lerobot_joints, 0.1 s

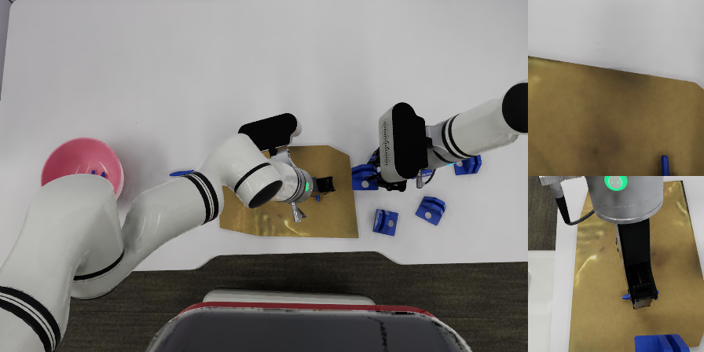R joints 29 107 -97 -67 52 79 -76, 313 -144 104, -1 36 -93, 100 1 0, 19. L joints -60 -128 144 35 -59 -37 -60, 293 -49 18, 11 -31 -94, 16 -93 33, 16. Camera 143 7 861, 21 5 -98, 1 -100 -5
{"right_j1.pos": 28.7, "right_j2.pos": 107.1, "right_j3.pos": -97.5, "right_j4.pos": -66.5, "right_j5.pos": 51.7, "right_j6.pos": 79.4, "right_j7.pos": -75.9, "right_grip.pos": 30, "left_j1.pos": -59.6, "left_j2.pos": -128.1, "left_j3.pos": 144.0, "left_j4.pos": 34.7, "left_j5.pos": -59.4, "left_j6.pos": -36.9, "left_j7.pos": -60.2, "left_grip.pos": 26}

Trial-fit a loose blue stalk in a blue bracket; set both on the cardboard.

{"right_j1.pos": 28.7, "right_j2.pos": 106.9, "right_j3.pos": -97.6, "right_j4.pos": -66.6, "right_j5.pos": 51.9, "right_j6.pos": 79.3, "right_j7.pos": -75.9, "right_grip.pos": 0, "left_j1.pos": -59.3, "left_j2.pos": -127.3, "left_j3.pos": 144.0, "left_j4.pos": 35.7, "left_j5.pos": -59.7, "left_j6.pos": -37.2, "left_j7.pos": -59.7, "left_grip.pos": 35}
